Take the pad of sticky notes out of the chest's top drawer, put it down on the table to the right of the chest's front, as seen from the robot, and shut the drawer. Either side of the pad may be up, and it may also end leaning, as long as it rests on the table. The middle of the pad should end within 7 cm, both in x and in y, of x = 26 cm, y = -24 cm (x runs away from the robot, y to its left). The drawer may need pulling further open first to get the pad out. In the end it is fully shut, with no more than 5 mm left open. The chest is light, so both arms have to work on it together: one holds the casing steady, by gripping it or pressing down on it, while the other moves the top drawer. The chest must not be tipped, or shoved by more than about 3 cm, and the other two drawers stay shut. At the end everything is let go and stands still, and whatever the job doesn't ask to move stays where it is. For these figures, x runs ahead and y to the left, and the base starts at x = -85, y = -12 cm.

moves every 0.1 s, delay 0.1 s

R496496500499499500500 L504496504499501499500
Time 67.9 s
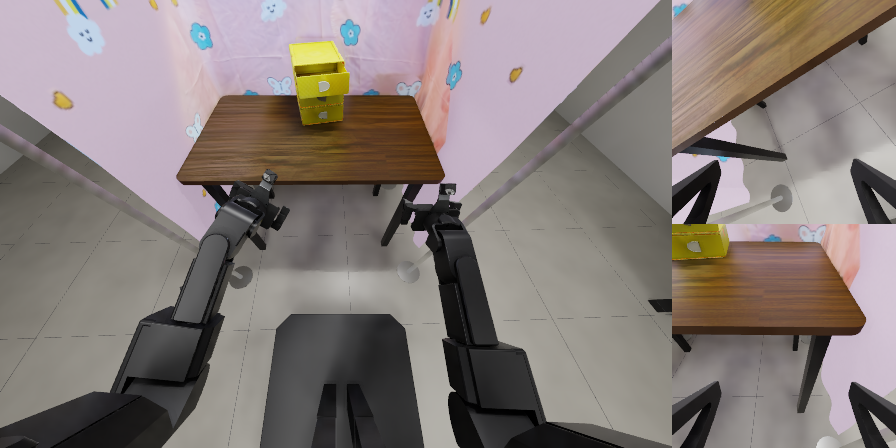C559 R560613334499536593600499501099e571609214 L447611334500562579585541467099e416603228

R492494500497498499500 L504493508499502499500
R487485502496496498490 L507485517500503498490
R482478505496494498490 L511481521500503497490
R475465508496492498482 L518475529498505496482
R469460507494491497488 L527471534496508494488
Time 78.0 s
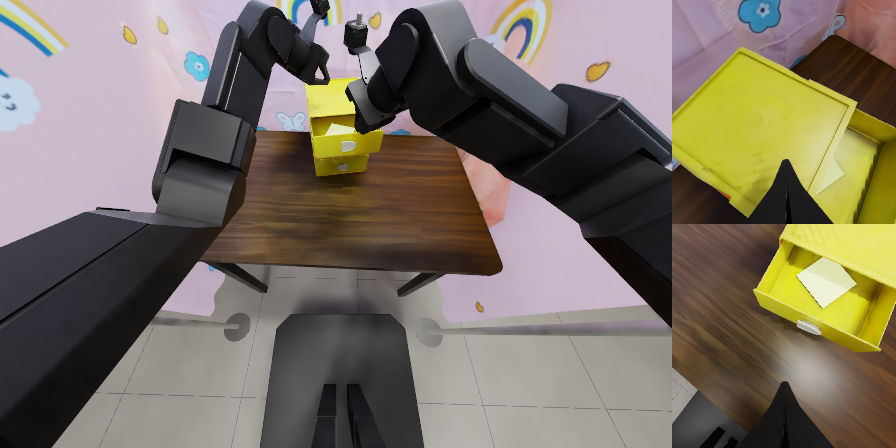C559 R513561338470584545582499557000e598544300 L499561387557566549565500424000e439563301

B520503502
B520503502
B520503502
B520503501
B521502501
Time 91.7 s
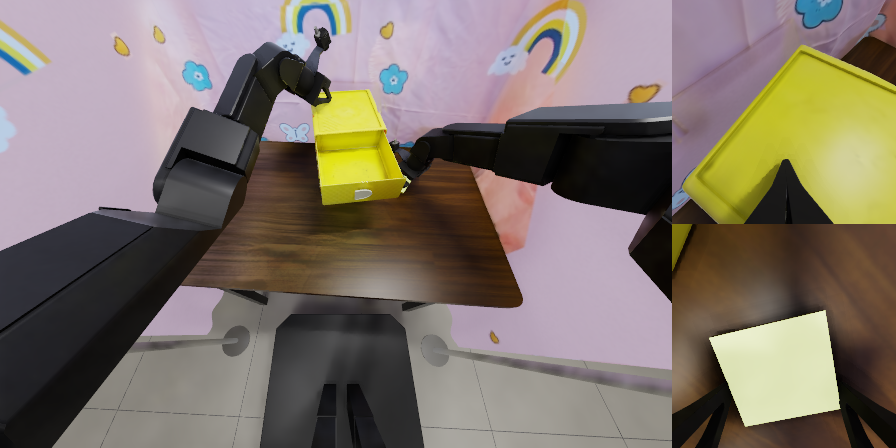C560 R558627367488599510574502567082e593534305 L496571395558563552566501425000e436559302

R502497503 L500515496497500501500
R501497503 L500515496
R501498503 L500515496497500501500
L500515496
L500515496497500501500
L500515496497500501500
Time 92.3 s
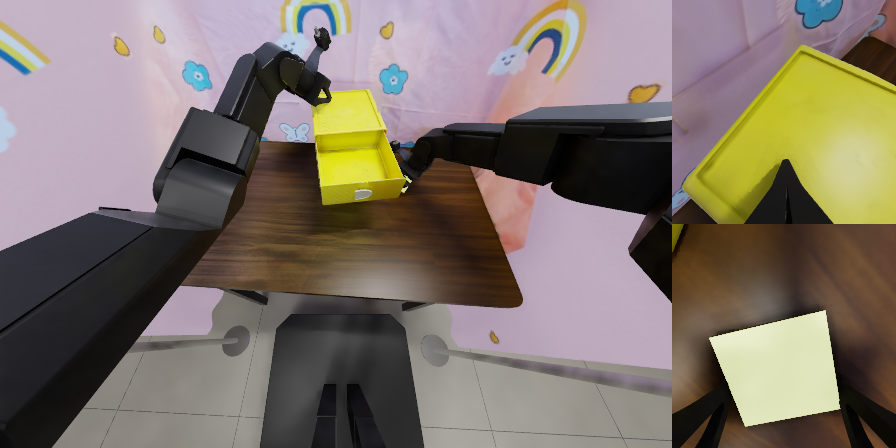C560 R559627367489599511574501567082e593534305 L496571395558563552566501425000e436559302

L500515496497500501500
L500515496
R500500500500500500514 L500516496497500501500
R500500500500500500512 L500515496497500501500
R500500499500500500511 L500515496497500501500
L500515496497500501500
L500515496497500501500
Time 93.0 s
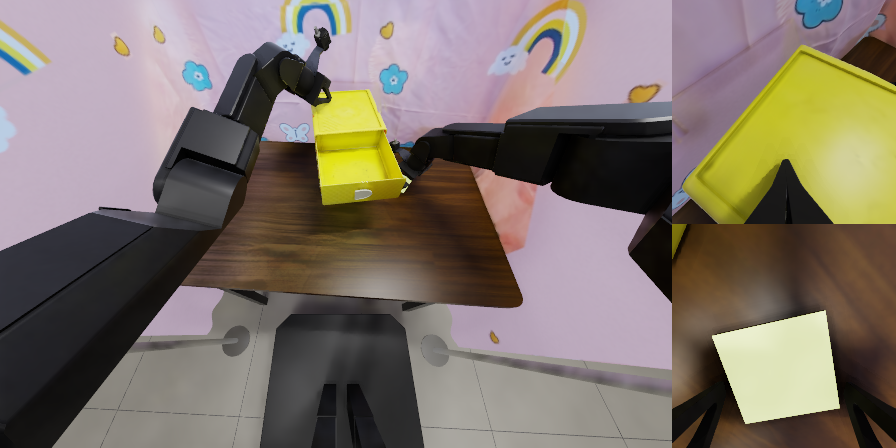C560 R559627367489599510574501567092e594534305 L496571395558563552566501425000e436559302

L500515496497500501500
L500515496
R501488499 L500515496497500501500
R501476498501501500500 L500515496497500501500
R498463487506502504488 L500515496497500501500
R499456476511504507488 L500515496497500501500
R494460457512503510475 L499515496497500501500
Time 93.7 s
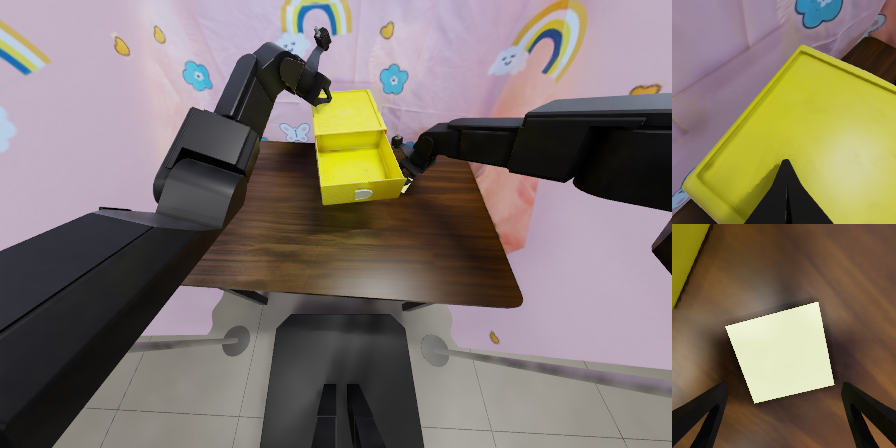C560 R560619365490598516577498563084e600530302 L496571395558563552566501425000e437559302

R486465448513503511483 L499515496497500501500
R479466444514502512474e548502457 L499515497
R480467442514502512485e543508456 L499515497497499501500
R483473439513503513474 L499515496497499501500
R486475438512503511484 L499515496
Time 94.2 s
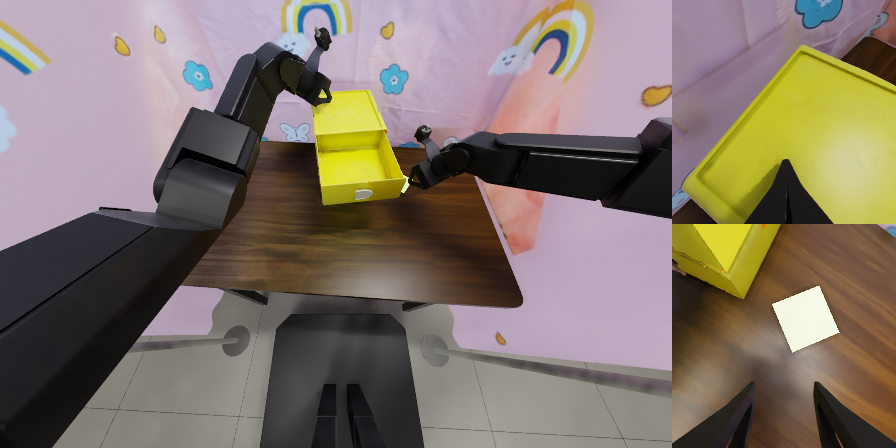C560 R558601346479587545585494552041e624527284 L496571395558563551566501425000e437559302

R484473440512504510475 L499515496
R480470445513504511485 L499515496
R472476452511502511485 L499515496
R471482460509501509495e496527498 L499515496
R472486470507501507500e490528505 L499515496
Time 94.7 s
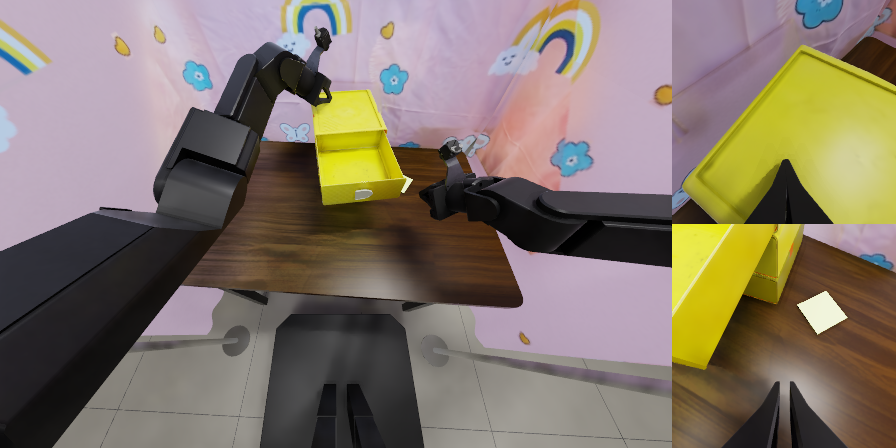C560 R552589324474569568591495541004e630533274 L496571395558563552566501425000e437559302

R462491478505500507496 L499515496
R457492485505500507500 L499515496
R459497487503499506500 L499515496
R461500491502499504500 L499515496
R463499498503501504500 L499515496
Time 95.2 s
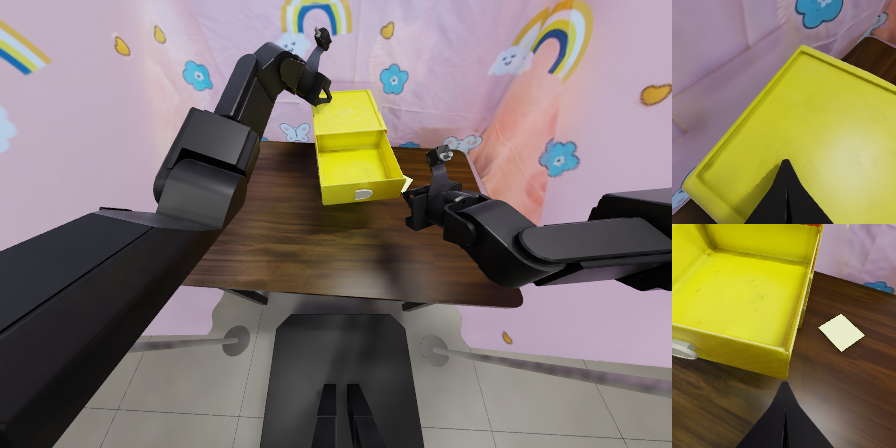C560 R538583319472557577594499535000e619545283 L496571395558563552566501425000e437559302

R469498500503499503500e470522517 L499515496
R482500510e488516502 L499515496
R497508520 L499515496
R499507532497503499500 L499515496
R498503539497503499500 L499515496
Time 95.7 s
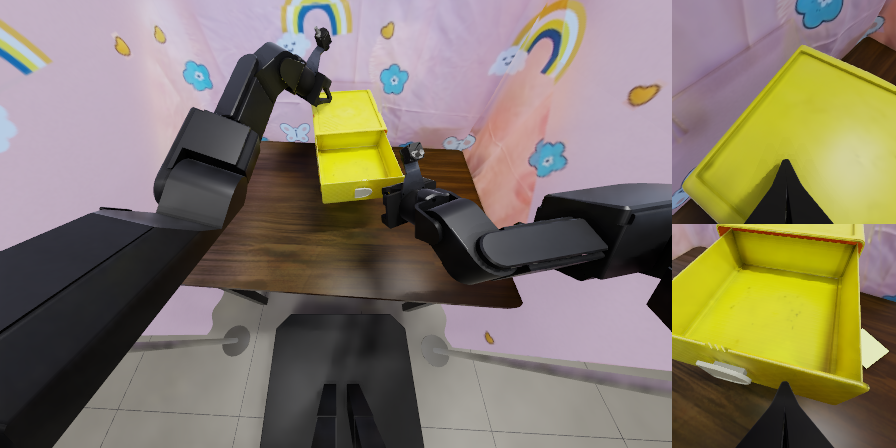C560 R526582322468554578592500538000e609551290 L496571395558563552566501425000e437559302

R499500544497503499500 L499515496
R499500544496503498500e496498504 L499515496
R501495537499503499500e496498504 L499516496
R501495538500504499500 L499515496
R499496540497502498500 L499515496497500501500
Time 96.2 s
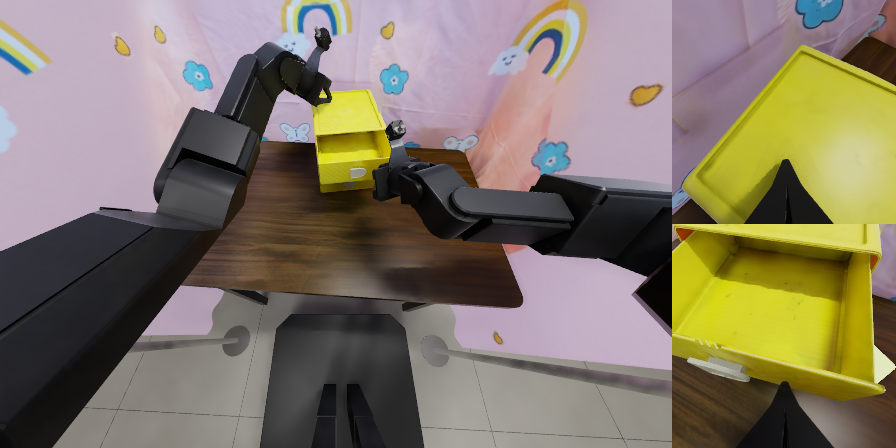C560 R524585338470561573593501538000e608550291 L496571395558563552566501425000e437559302

R499494536498502499500 L499515496
R500494536499503500500 L499516496497500501500
R499497533498502499500 L499515496
R499495535498503499500 L499515496497500501500
R501495523 L498515496
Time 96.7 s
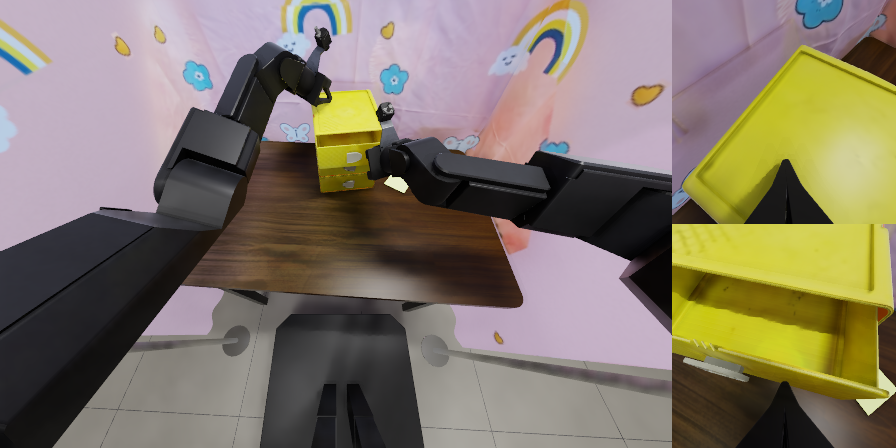C560 R522585350472565570593500537000e605547294 L496571395558563552566501425000e437559302

R501494519 L498515496497500501500
R500495518 L499515496497500501500
R500495519 L499515496497500501500
R500495516 L499515496
R500495514 L499515496497500501500
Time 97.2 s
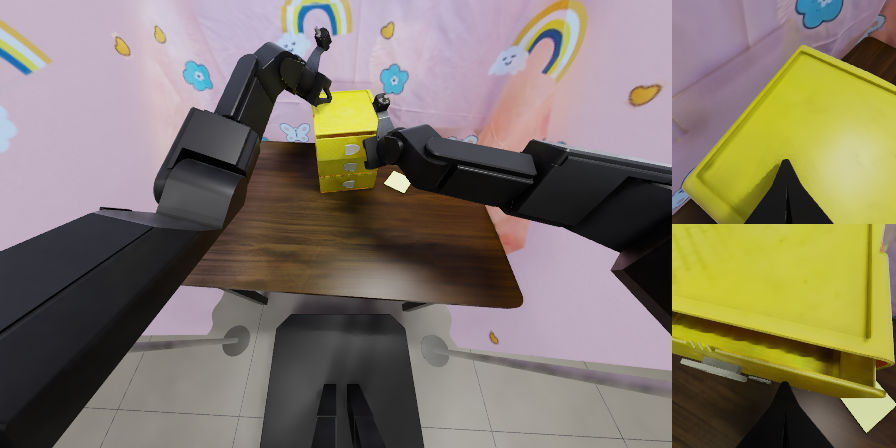C560 R522585358473566570593500537000e603546297 L496571395558563552566501425000e437559302

R500495513 L499515496497500501500
R500495513 L498515496497500501500
R500495513 L498515497497500501500
R500495514 L499515497
R501495512e497502501 L499515496497500501500
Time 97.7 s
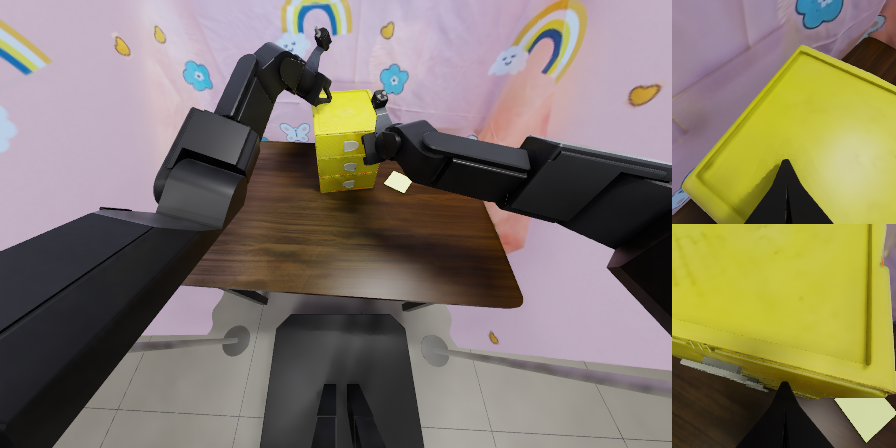C560 R521585361472566570593500537000e602546297 L496571395558563552566501425000e437559302

R501495510e497502501 L499515496497500501500
R501495508 L499515496497500501500
R500494507 L499515496497500502500
R500495507 L499515496497500502500
R500495507 L499515496497500501500
R500495507 L499515496497500501500
R500495506 L499515495497500502500
R500495506 L499515495497500502500
R501493497501501501514 L499506496497500501500
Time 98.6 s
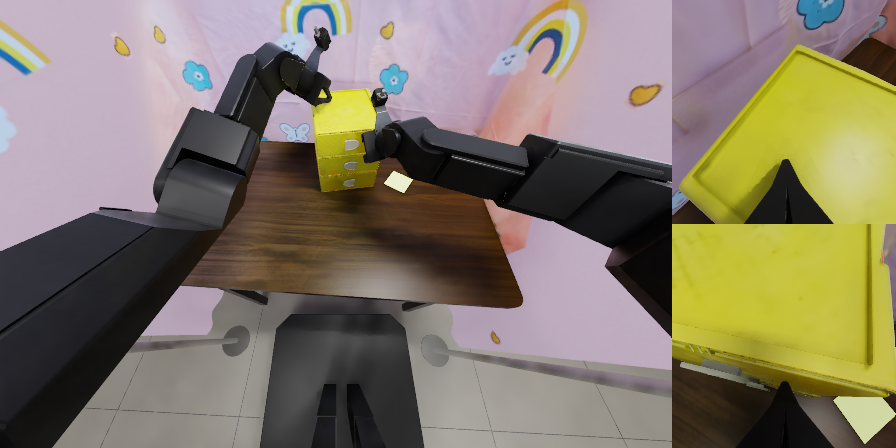C560 R521585362473567569593500537000e602546297 L496571395558563552566501425000e437559302

R502491487501501501506 L500497496497500501500
R506483474501500501526 L497482493498501501521
R510477464500499501520 L494466492500501500521
R517472465500499500540 L488455492502500498540
R515467468500498500537 L485446491505500497540
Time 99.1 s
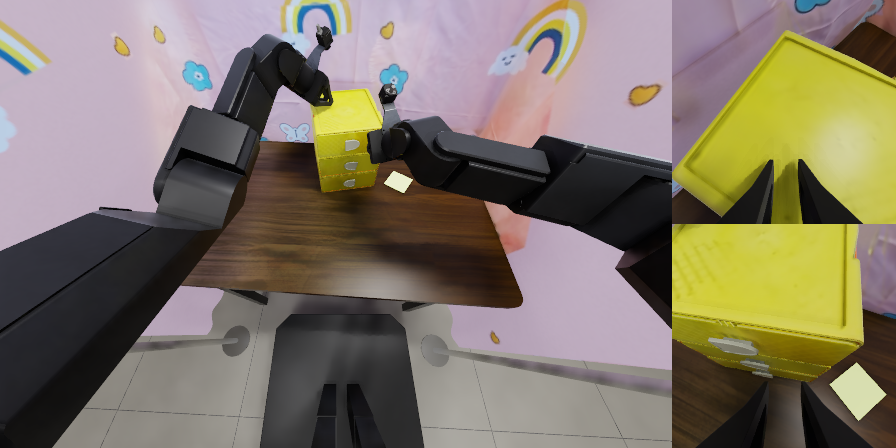C560 R524579353474567570594501534030e605544296 L495569391555570546565499424024e436559302

R511467477502498500540 L482451494506499498540
R509475481502498500526 L486457495506499498532
R506488488500499500514 L494469498505499497518
R505495494 L497476501505500497507
R504498498 L497482502503500498500e494494502
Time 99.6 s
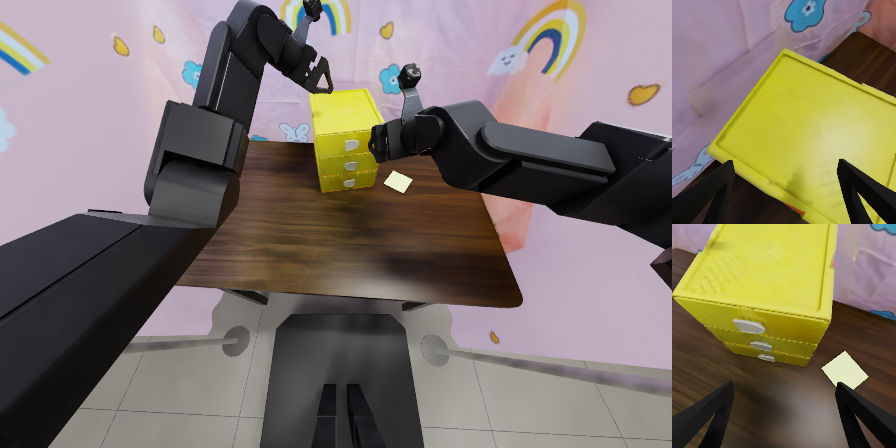C560 R528569345473566570594502535079e611539294 L491558387555569547565500424078e433559301

R504498499 L496483502503499498500
R504498499 L495486503503499499500
R504498498 L498485502504500499500
R503498499 L500486502503500499500
L500488501
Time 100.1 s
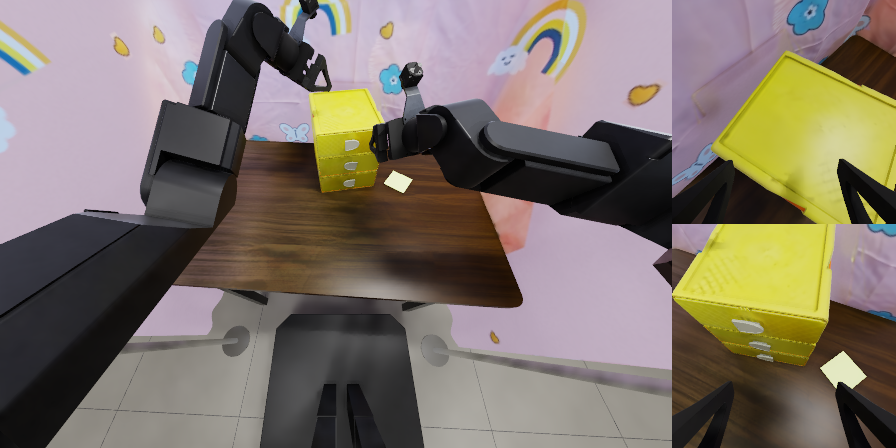C560 R529568345473566570594501535079e611538293 L490556387556567548565499424078e432559301

L499493501
L499498500
hold
hold
hold
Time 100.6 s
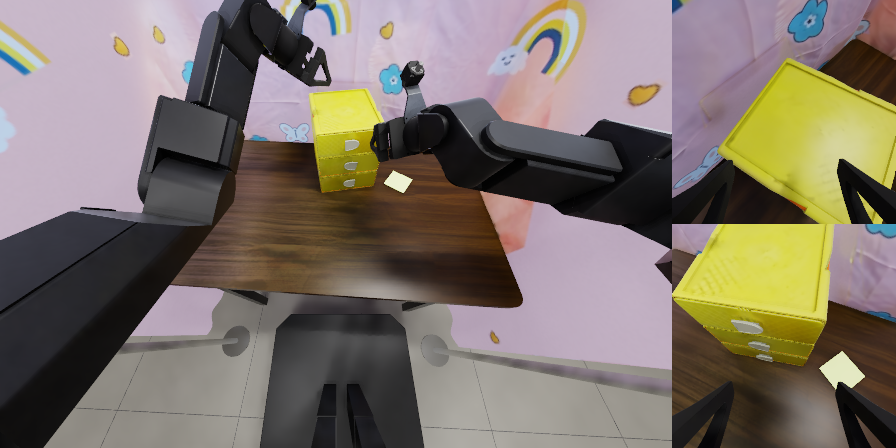C560 R529568345473566570594501535079e612538293 L490554387556567549565500424078e432558302

hold
hold
hold
hold
hold
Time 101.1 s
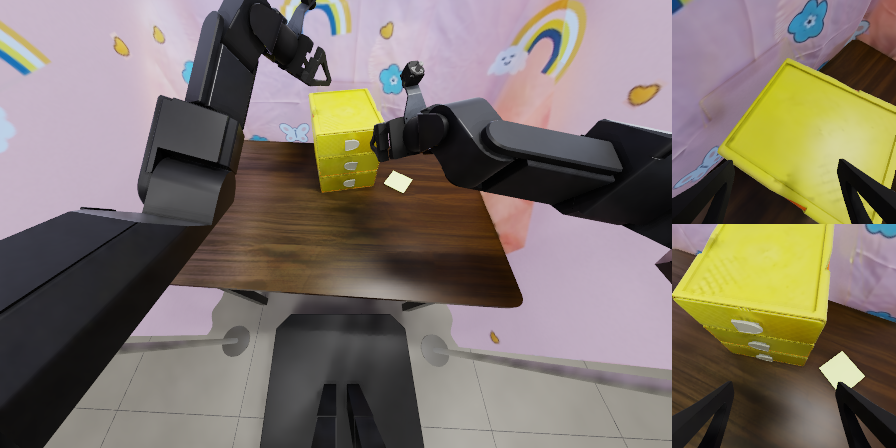C560 R529568345473566570594501535079e612538293 L490554387556566549565500424078e432558302

hold
hold
hold
hold
hold
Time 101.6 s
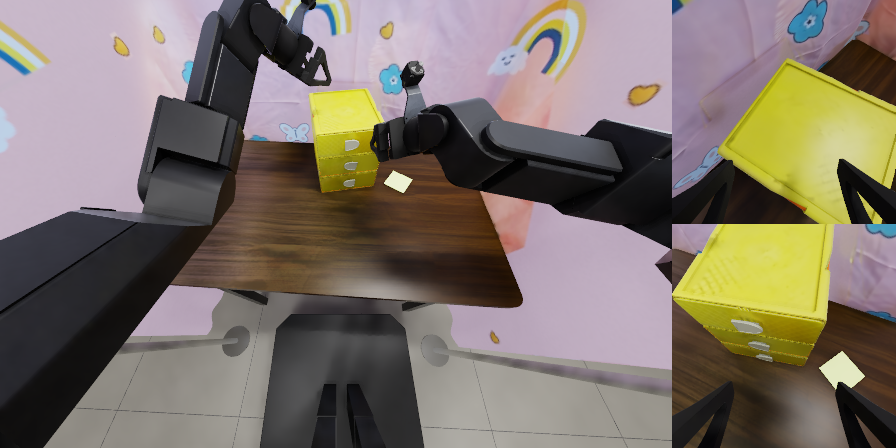C560 R529568345473566570594501535079e612538293 L490554387556566549565500424078e432558302

hold
hold
hold
hold
hold
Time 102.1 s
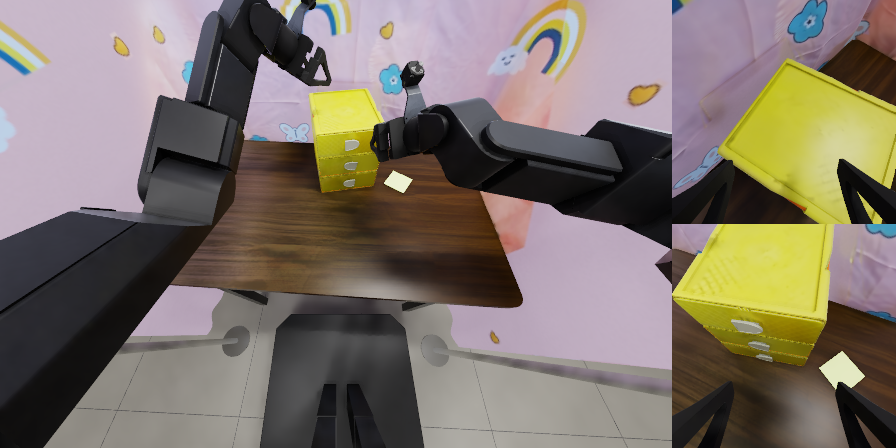C560 R529568345473566570594501535079e612538293 L490554387556566549565500424078e432558302

done
